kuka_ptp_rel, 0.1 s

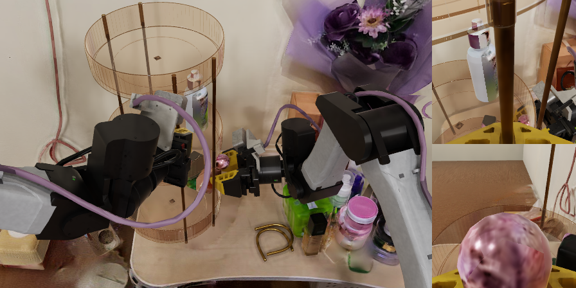R joints 21 146 67 60 -68 -19, 387 2 131, 0 99 -12, 100 0 2, 34. L joints -55 73 33 23 -35 -10, 287 58 331, 91 -32 -24, -34 -94 -1, 5. Camera -225 -15 806, 72 2 -69, 3 -100 0

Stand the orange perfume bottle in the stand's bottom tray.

R: PTP_REL {A1 0.28, A2 0.03, A3 1.74, A4 -6.08, A5 0.82, A6 -3.91}
R: GRIP(27.4)
L: PTP_REL {A1 -0.13, A2 -0.05, A3 -0.03, A4 -0.06, A5 -0.13, A6 -0.05}
L: GRIP(0.2)
